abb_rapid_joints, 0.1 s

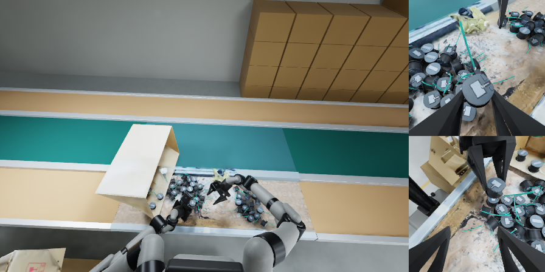R joints -43 40 -55 -83 17 -17 -80, 399 -36 146, -43 65 -63, 83 55 0, 61. L joints 22 60 -12 -149 32 35 -1, 372 75 110, 62 -56 -55, -66 -75 1, 35. Camera -71 9 1165, 68 1 -74, 4 -100 2
T_ROB_R: MoveAbsJ [-43.4,39.5,-54.7,-82.8,17.3,-16.6,-80.3], vmax, fine, tool0;
T_ROB_R: g_MoveTo 60.8;
T_ROB_L: MoveAbsJ [22.3,60.0,-11.9,-149.3,31.7,34.9,-1.4], vmax, fine, tool0;
T_ROB_L: g_MoveTo 35.1;

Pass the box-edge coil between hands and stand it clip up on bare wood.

T_ROB_R: g_MoveTo 60.3;
T_ROB_L: MoveAbsJ [17.6,61.4,-17.5,-149.0,29.4,33.2,-4.3], vmax, fine, tool0;
T_ROB_L: g_MoveTo 0.0;
